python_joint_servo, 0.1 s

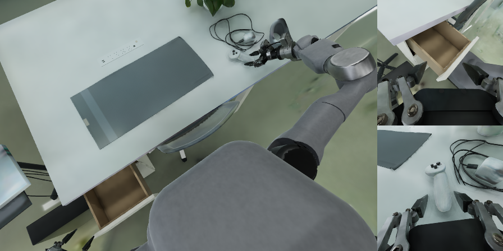R joints -143 -11 60 49 89 15 -53, 474 -643 19, 61 37 -70, 50 -86 -1, 68. L joints 146 -30 -85 -89 -48 -11 69, 185 483 28, 38 -64 -67, -74 -65 20, 88. Camera 96 19 915, 26 -17 -95, -56 -83 0
right.servo_j([-2.493, -0.201, 1.045, 0.864, 1.553, 0.263, -0.923])
right.gripper.move(0.068)
left.servo_j([2.540, -0.523, -1.478, -1.555, -0.833, -0.185, 1.208])
left.gripper.move(0.088)

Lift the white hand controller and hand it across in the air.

right.servo_j([-2.511, -0.212, 1.044, 0.857, 1.565, 0.271, -0.915])
left.servo_j([2.562, -0.514, -1.483, -1.555, -0.848, -0.198, 1.197])
